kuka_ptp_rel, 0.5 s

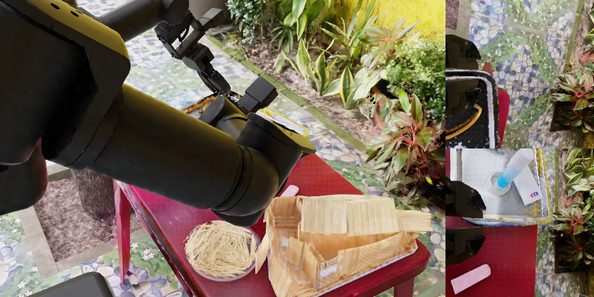R joints -57 -8 92 -76 -101 4 -54, 502 122 47, 61 22 -76, 16 -97 -15, 15. L joints -40 23 8 -59 0 67 -27, 585 447 46, 50 -8 -86, 12 -98 16, 15. Camera -25 -615 740, 40 70 -59, 86 -50 0

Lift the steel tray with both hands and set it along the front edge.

R: PTP_REL {A1 5.98, A2 -5.90, A3 0.11, A4 -15.15, A5 5.27, A6 -5.28, A7 -10.34}
R: GRIP(0.0)
L: PTP_REL {A1 13.15, A2 0.34, A3 2.66, A4 -21.69, A5 2.12, A6 8.85, A7 -1.65}
L: GRIP(0.0)
